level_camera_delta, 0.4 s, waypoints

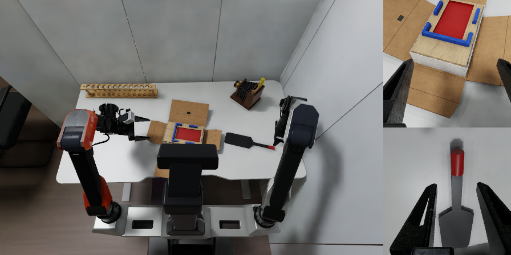R 387 918 426, -2 99 -14, -27 -14 -95, 37. L -208 848 455, 93 35 13, 14 0 -99, 84. Camera 986, -1 88 48, 100 1 0

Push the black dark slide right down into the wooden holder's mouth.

R500541493500500500501 L501498500500500500501
